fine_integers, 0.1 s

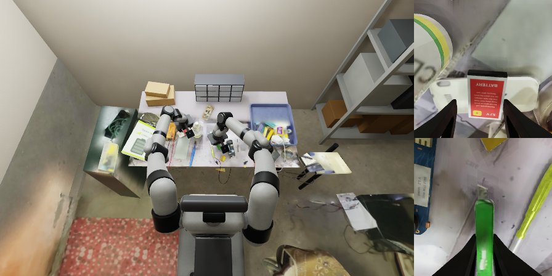R 465 -31 19, -1 1 -100, -43 91 2, 15. L 559 158 26, 5 -5 -100, -46 89 -7, 46. Camera -122 11 1205, 46 1 -89, 1 -100 -1
46513,-3052,1880,6829,-30603,-227,1521,55878,15822,2642,-7315,30161,-987,4607

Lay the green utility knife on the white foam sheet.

46639,-3393,3411,6448,-30583,-769,0,55124,17493,6243,-7692,30104,-2343,4732
